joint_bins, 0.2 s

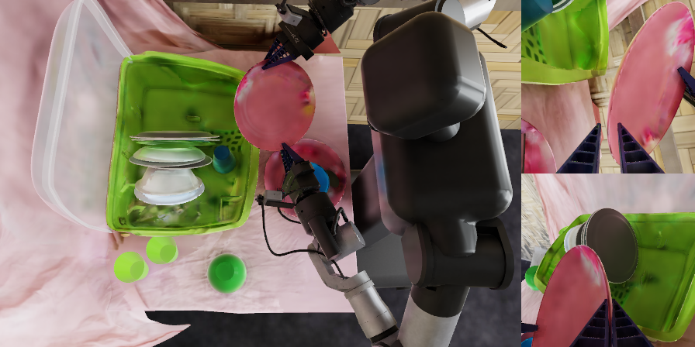R joints 46 -39 -43 -148 -103 45 -116, 283 -276 284, 81 46 -36, 40 -89 -22, 5. L joints -11 42 -56 -122 45 6 39, 245 -103 168, 40 -91 -14, -21 -23 95, 19. Camera 320 284 1261, -1 -28 -96, -100 5 0

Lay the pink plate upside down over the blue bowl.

128 128 128 128 128 128 128 0 127 123 129 131 127 131 128 50
